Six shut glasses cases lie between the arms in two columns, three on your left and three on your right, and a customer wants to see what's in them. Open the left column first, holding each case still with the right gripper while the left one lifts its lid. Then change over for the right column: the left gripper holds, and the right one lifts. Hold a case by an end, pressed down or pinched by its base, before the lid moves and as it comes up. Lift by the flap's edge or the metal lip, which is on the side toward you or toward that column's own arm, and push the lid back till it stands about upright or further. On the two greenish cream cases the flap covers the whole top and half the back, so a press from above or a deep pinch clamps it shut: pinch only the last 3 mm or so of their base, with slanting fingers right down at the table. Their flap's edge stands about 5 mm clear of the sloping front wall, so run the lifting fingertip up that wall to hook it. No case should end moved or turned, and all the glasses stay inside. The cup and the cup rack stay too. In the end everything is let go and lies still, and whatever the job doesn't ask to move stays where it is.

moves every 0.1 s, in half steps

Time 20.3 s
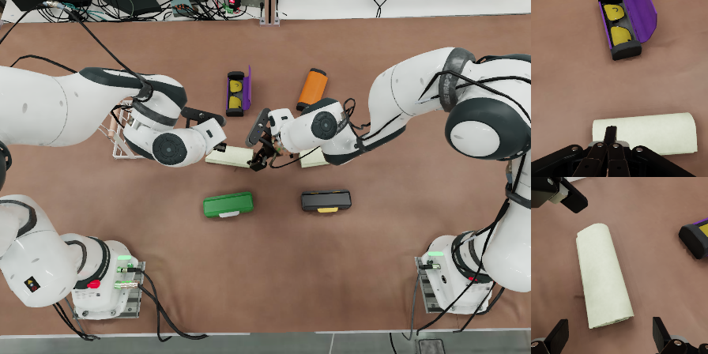C570 R488746360448583520538501593088e598621323 L456735363509586550597504475000e391593290

R506508510500492496500 L499526430506490494500
R504514514500492496500 L501536434506490494500
R502518514500492496500 L501544438506490496500
R498518518 L497540450502492498500
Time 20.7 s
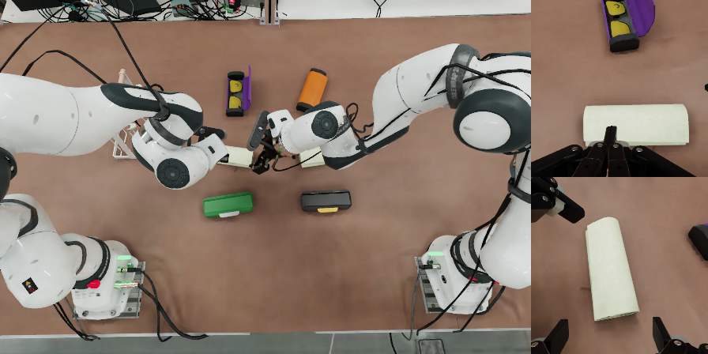C570 R489747358449584517531499595088e601621326 L458738357509583555598502481000e394593289

R494520520498498498500 L496542458500494498500
R492520522498498498500 L494540466500494498500
R490520522 L496538472502494498500
R492518524498500500500 L500534476
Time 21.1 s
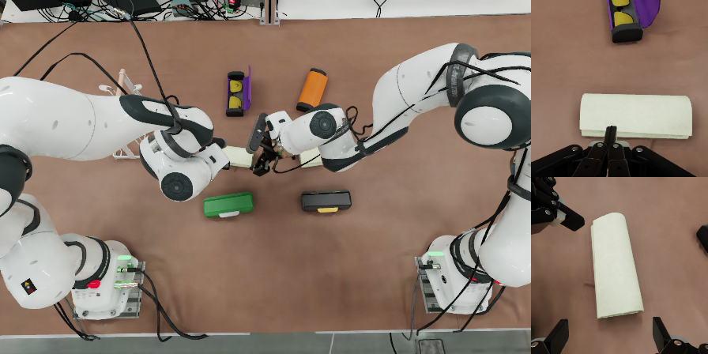C570 R489748356449585516528499596088e602622327 L458743354508582557599501484000e398594290

R492516526 L504530476500498500500
R490516528498500500500 L504528480500498500500
R490514528 L500526484
R490514528 L500526486500498500500
